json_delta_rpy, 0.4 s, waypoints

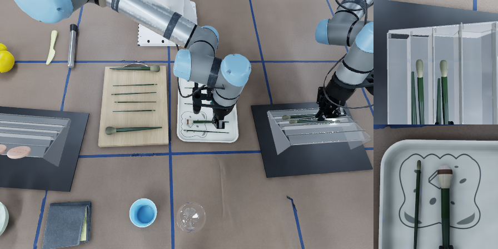R 486 158 18, 1 0 -100, -100 5 -1, 8. L 513 512 90, 26 1 -96, 96 4 27, 13. Camera 847 -13 808, -40 8 -91, 6 100 6

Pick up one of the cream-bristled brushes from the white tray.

{"right": {"position": {"x": 0.4, "y": -0.6, "z": 22.9}, "rotation": {"roll": -0.1, "pitch": 0.0, "yaw": 0.0}, "grip": 0.00}, "left": {"position": {"x": -3.2, "y": 1.0, "z": 24.8}, "rotation": {"roll": -0.4, "pitch": 0.0, "yaw": 0.1}, "grip": 0.36}}
